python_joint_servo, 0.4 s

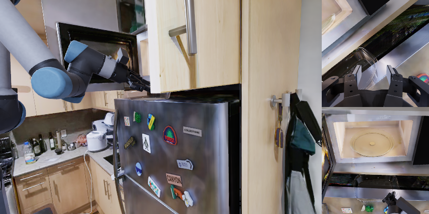R joints -215 -83 142 -211 -70 23, 541 -110 1, 88 -19 -43, -41 -77 -49, 45. Camera 102 -634 -3, 69 71 -13, 71 -70 -6
arm.servo_j([-3.751, -1.446, 2.474, -3.689, -1.217, 0.397])
arm.gripper.move(0.045)

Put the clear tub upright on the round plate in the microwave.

arm.servo_j([-3.732, -1.365, 2.436, -3.737, -1.222, 0.399])
arm.gripper.move(0.036)
